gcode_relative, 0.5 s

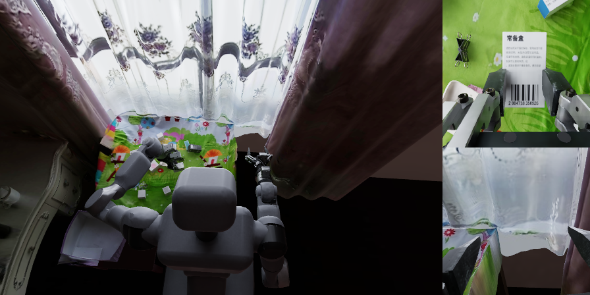R 546 -224 387, 96 12 -25, 12 -99 2, 88. L 473 229 228, 10 -32 -94, -95 -31 0, 32. Camera -173 -36 1621, 50 1 -87, 6 -100 2

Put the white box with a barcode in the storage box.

T2 G91 G1 X-45.5 Y44.1 Z0.2 A0.2 B-0.1 C8.2 S0.0
